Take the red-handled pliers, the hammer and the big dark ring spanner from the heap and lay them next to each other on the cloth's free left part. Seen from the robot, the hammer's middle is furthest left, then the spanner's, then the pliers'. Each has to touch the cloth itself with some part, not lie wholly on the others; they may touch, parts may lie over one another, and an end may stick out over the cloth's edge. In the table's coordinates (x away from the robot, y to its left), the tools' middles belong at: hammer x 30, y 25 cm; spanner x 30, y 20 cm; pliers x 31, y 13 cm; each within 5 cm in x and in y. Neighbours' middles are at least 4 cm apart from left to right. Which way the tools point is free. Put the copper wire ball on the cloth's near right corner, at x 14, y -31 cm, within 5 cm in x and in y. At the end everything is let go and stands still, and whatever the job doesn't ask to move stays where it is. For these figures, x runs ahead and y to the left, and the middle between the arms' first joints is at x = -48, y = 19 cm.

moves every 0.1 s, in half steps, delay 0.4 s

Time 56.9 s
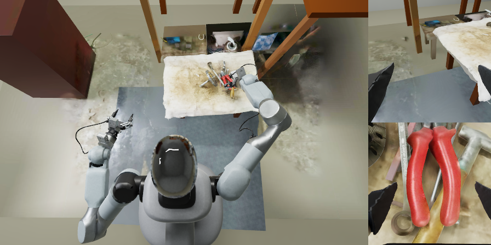C571 R581808430486585551593494536088e597692317 L412763360529527592595501470093e388761202

R498506500
hold
hold
hold
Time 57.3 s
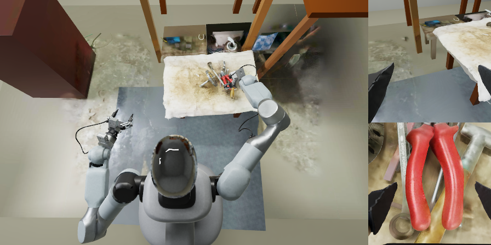C571 R581810430486585551593494536088e596693318 L412763360529527592595501470093e388761202

R498500500500498500460
R498500500500498500460
R500500502500500500460
R498502498500500500460
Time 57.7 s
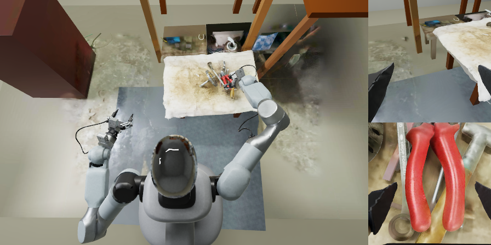C571 R581811430486585550593494536088e596694318 L412763360529527592595501470093e388761202

R498502498500500500460
R498502498500500500460
R500484498
R499466496
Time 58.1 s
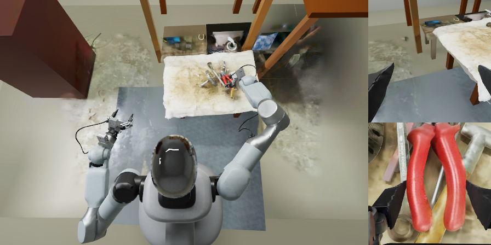C571 R581811430486585551593494536068e596694318 L412763360529527592595501470093e388761202

R502442498
R507426503
R507434503
R505450503
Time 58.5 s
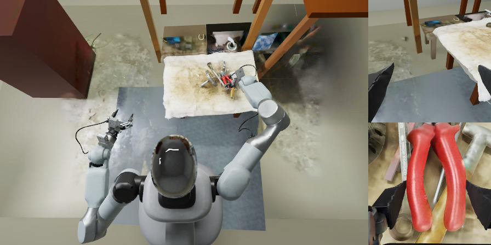C571 R580810429486585550593494536068e597693318 L412763360529527592595501470093e388761202

R506474499
R506488501
R507496503
R505496503
